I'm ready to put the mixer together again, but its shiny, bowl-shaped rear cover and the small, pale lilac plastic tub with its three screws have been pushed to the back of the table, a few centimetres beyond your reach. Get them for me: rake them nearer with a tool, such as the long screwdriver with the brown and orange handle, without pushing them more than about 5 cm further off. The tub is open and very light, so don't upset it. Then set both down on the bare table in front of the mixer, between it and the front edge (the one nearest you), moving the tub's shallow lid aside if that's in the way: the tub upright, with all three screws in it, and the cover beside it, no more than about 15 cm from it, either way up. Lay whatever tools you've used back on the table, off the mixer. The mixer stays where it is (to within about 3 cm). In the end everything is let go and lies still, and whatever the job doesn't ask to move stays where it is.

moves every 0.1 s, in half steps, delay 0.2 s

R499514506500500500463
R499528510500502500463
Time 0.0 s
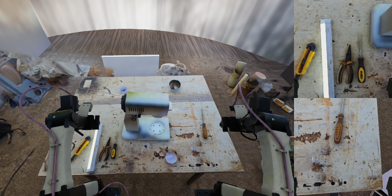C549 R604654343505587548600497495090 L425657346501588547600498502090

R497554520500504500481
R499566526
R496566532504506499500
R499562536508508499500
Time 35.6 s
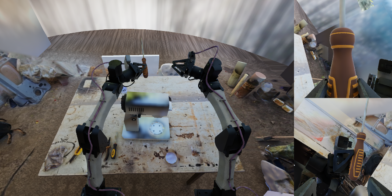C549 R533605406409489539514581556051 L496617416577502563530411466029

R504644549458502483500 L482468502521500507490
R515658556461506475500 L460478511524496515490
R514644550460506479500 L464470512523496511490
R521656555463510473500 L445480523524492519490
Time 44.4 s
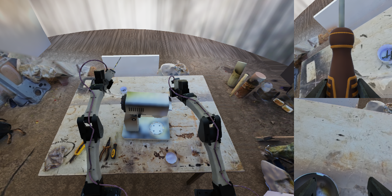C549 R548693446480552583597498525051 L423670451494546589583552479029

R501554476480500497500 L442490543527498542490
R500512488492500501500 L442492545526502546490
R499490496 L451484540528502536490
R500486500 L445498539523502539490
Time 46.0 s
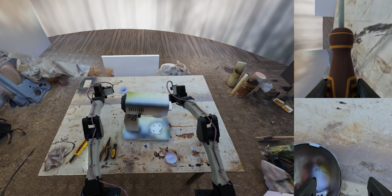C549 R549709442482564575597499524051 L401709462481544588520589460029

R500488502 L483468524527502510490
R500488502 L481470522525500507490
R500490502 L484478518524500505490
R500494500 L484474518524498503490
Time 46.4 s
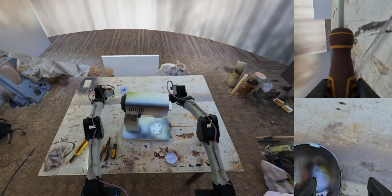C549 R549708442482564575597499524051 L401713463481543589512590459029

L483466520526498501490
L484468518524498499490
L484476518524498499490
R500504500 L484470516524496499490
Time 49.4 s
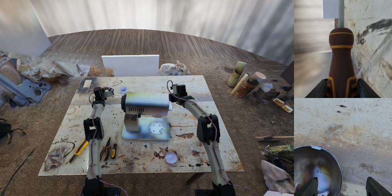C549 R549707442481563575597499524046 L399713465481533592511594468029

R492550515 L501536496494500499490
R492570513 L501546494492500499490
R493576511492500497500 L501552494492500499490
R492572513 L501554494492500499490
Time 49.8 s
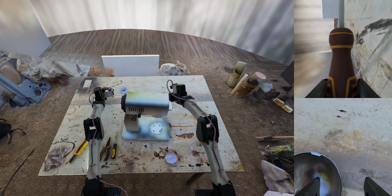C549 R548707444481561577597499524044 L399714465481534592511594468029

R493562509 L501550496492500499490
R493558505 L501548496492500499490
R495552507 L501546496494500499490
R493554505 L500538498
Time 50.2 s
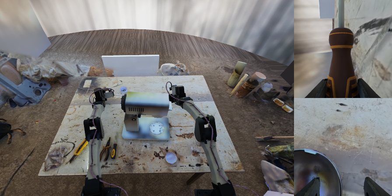C549 R548713446481562576597499524044 L399716465481535591511593466029

R493556505 L500532498
R496556503 L500532498
R496554503 L500532498
R496554501494500497500 L500532498
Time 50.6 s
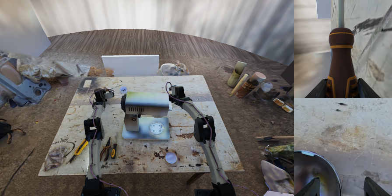C549 R547715447481562577597499524044 L399718464481536591511593465029

R496550499494500497500 L500532498
R496548498494500497500 L500528498
R496544499 L500516500
R496544499 L498498502
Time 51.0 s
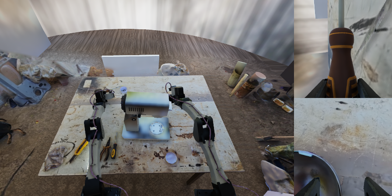C549 R547716448481562576597499524044 L399721464481538591511593464029

R496542499 L500486502
R496542498 L498486502
R497540496 L500486502
R496526498 L498488502
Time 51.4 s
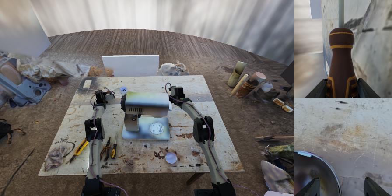C549 R547717448481562576597499524044 L399724464481539590512592463029

R498510500 L498488502
L500490502
R502492500 L500490502
R504492501 L500490502
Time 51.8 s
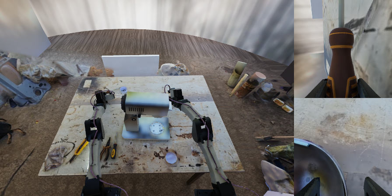C549 R546723447481564575597499525044 L399723464481538590512592463029

R504492501 L498490502
R502492500 L500490502
R504494501 L500490502
R504494501 L500494500
R502494500
R502494500
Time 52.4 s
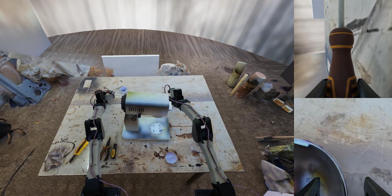C549 R546723447481564575597499525044 L399723464481538591511593464029

R502494500
R502494500
R502494500
R502494500
R500494500
R500494500
R500494500
R500494500 L500494500
R500494500 L500490502
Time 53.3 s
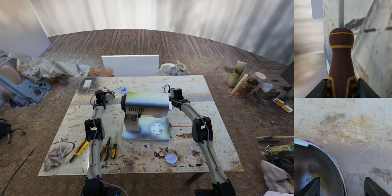C549 R546723447481564575597499525044 L399723464481538590511592463029

R500494500 L500488502
R500496500 L500488502
R500496500500500500460 L500490502
R500496500500500500460 L502490502500504500490
R500496500500500500481 L508490503500508502490
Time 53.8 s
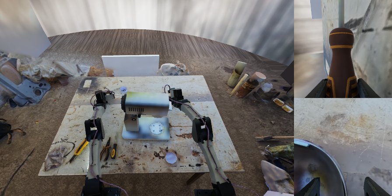C549 R546723447481564575597499525032 L399724464481539590511592463029

R500498500500500500495 L514490504500514502490
R500500500500500500495 L518488504502518502490
R500500500500500500495 L520488505502522502490
R500494500 L520488505502524502490
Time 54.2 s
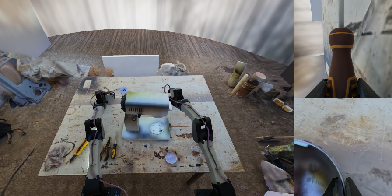C549 R546722447481564575597499525007 L401724464484539591510592463029

R500488500 L520488503502526502490
R503470492 L522488501501532504490
R504450486 L526486499503538504490
R507430479 L529484496503542506490
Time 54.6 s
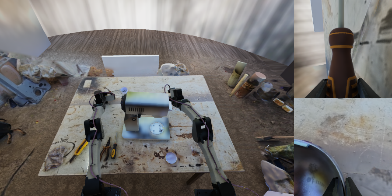C549 R546722447481564575597499525007 L403724464493538592505592462029

R505410476 L533486494505544507490
R502402486511500505495 L534484490507546507490
R498400500515500506495 L536484488507548507490
R495414511517500508495 L536482484509548509490
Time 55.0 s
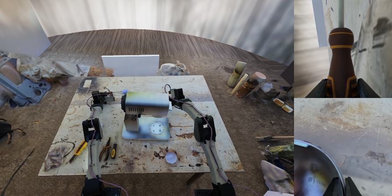C549 R548720441484570570597498525006 L406723464509537593496593464029

R492436515515500508495 L537482482511548509490
R492456513513500506495 L537494477509548509490
R492460513511500505495 L538492475511546509490
R492460513513500508495 L534492472511544507490
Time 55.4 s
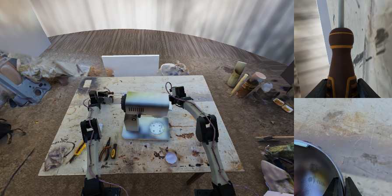C549 R549713440484568571597498525006 L409719462526533591485594470029

R492454515513500508495 L532492472511542507490
R492456515513500508495 L528494473509538505490
R492456517513500506495 L523494477509532505490
R492460515511500505495 L512494485506520503490
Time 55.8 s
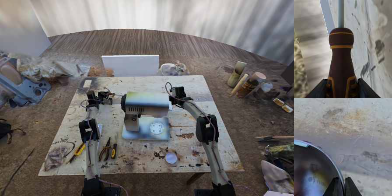C549 R549714440484569571597498525006 L413718459542529586476595480029

R495472511509500505495 L505498493502508500490
R497484508505500505495 L494488501502498498490
R498494504 L485474508504490499490
L483462508504488499490
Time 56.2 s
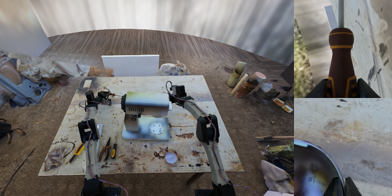C549 R548709442483564575597498524006 L414716458547526584472595486029

R496504498 L483454508504488497490
R498504498 L487454506504492497490
R498504498 L489462507504494497490
R500504498 L490476503501494496490
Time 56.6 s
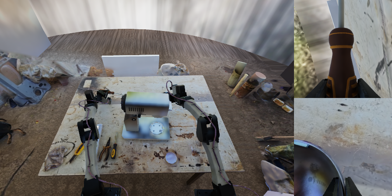C549 R548708442482563575597499524006 L412710459544524587472595488029

R500504498 L492482503501494496490
R500504498 L492478503501494496490
R500504498 L492476503
R500504498 L492478501501496496490
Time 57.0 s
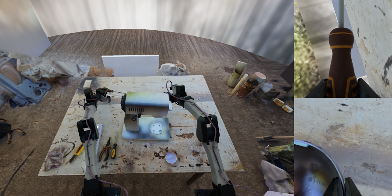C549 R548708442482563575597499524006 L412707460542522588472596490029

R502504498 L494482501
R500504498 L494486501
R500504498 L494488501
R500504498 L494488501
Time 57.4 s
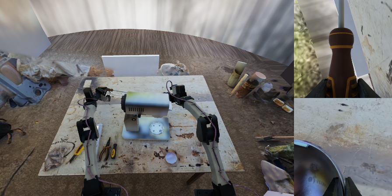C549 R548708442482563575597499525006 L411704460542521589472596491029

R502504498 L494488501
R502504498 L494488501
L494488501
L494490501
L496496499
hold
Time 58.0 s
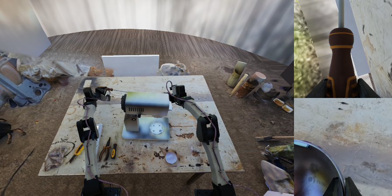C549 R548709442482564575597499525006 L411703461541520589473596491029

L500506498
L500506498
L500506498
L502506498
